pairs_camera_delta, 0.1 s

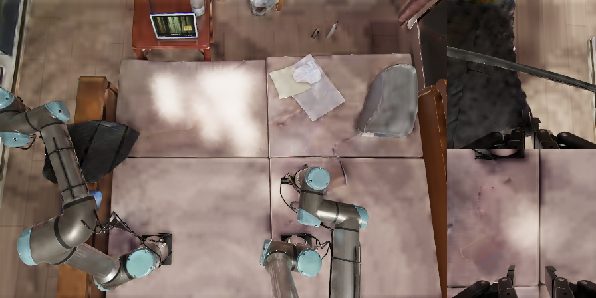R 306 145 1130, -1 16 99, -100 0 -1, 40. L -816 -88 1128, -22 26 94, -97 -8 -21, 11. Camera 1387, 1 -16 -99

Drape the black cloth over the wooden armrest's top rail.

R: position x=+0 y=+0 z=+0 grip=-1 | L: position x=-52 y=+14 z=+59 rotation rx=+4.7 ry=+17.3 rz=-4.3 grip=-11
